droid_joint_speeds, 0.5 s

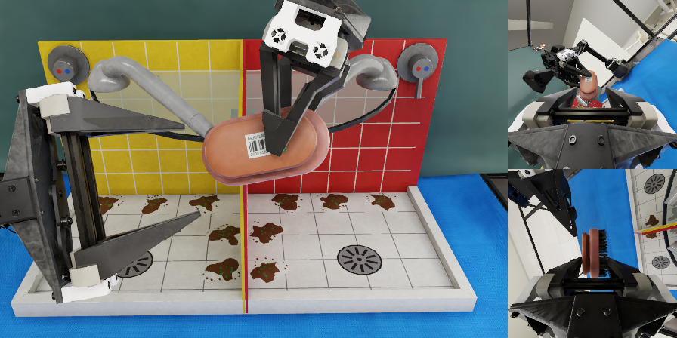R joints -3 4 -13 22 79 13, -50 -21 319, -35 36 -86, 88 -20 -44, 50. L joints -35 -12 45 -57 -58 102, -97 59 313, 19 -98 9, -52 -18 -84, 63. Camera -407 -1 508, 85 1 -52, 0 -100 0

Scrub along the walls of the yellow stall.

[0.00, 0.00, 0.00, 0.00, 0.00, 0.00, 0.84, 0.00, 0.00, 0.00, 0.00, 0.00, 0.00, 0.00]
